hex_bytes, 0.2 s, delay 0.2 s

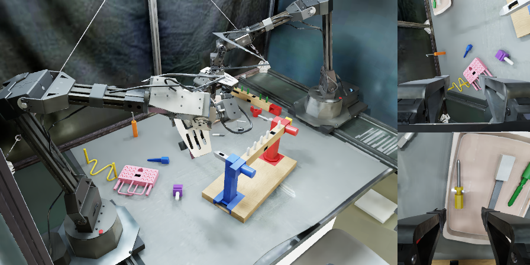R 76 675 1104, -2 100 1, -72 -3 69, 41. L -48 497 658, -22 75 63, 35 66 -66, 40. Camera 755, 0 60 80, 100 0 0

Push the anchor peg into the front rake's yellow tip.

8028007FB8008008005987FF7FF7FC8027F87F65BB
